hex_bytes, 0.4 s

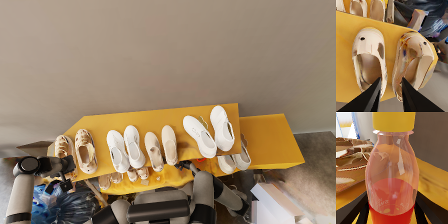R -1 1203 287, -90 10 42, 43 0 91, 52. L -498 866 158, -15 99 7, -88 -10 -46, 26. Camera 1313, -2 88 47, 100 2 0

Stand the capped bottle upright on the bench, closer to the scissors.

79287A8157D97F8807DE7800800800800800800B24
